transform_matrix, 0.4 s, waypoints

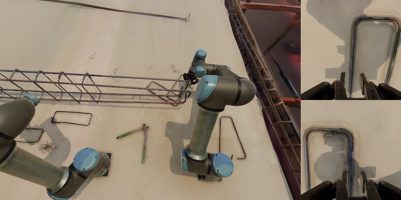R 646 -278 18, -9 6 -99, -51 -86 0, 28. L 216 913 51, 0 14 -99, -100 -2 0, 30. Camera -108 21 1030, 50 1 -86, 4 -100 1
right matrix: 0.858 -0.505 -0.088 0.646 -0.502 -0.863 0.056 -0.278 -0.104 -0.003 -0.995 0.018; gripper: 0.028
left matrix: 0.016 -1.000 -0.003 0.216 -0.990 -0.016 0.143 0.913 -0.143 0.001 -0.990 0.051; gripper: 0.030

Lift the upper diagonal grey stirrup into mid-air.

right matrix: 0.859 -0.504 -0.088 0.647 -0.501 -0.863 0.057 -0.277 -0.105 -0.005 -0.994 0.013
left matrix: 0.017 -1.000 -0.003 0.216 -0.990 -0.017 0.143 0.913 -0.143 0.000 -0.990 0.051
